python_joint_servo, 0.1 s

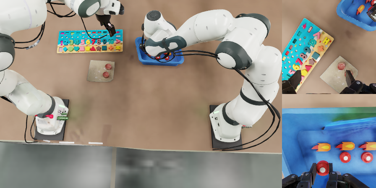R joints 51 25 0 -116 0 143 52, 379 -59 70, -1 0 -100, -2 -100 0, 29. L joints -39 -1 -1 -124 1 123 11, 410 187 252, 0 0 -100, -77 -64 0, 88. Camera -255 -27 1190, 30 1 -95, 4 -100 0
right.servo_j([0.890, 0.441, -0.001, -2.031, -0.008, 2.488, 0.901])
right.gripper.move(0.029)
left.servo_j([-0.686, -0.013, -0.015, -2.162, 0.013, 2.147, 0.189])
left.gripper.move(0.088)

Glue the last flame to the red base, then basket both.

right.servo_j([0.889, 0.486, 0.000, -2.032, -0.008, 2.540, 0.896])
right.gripper.move(0.000)
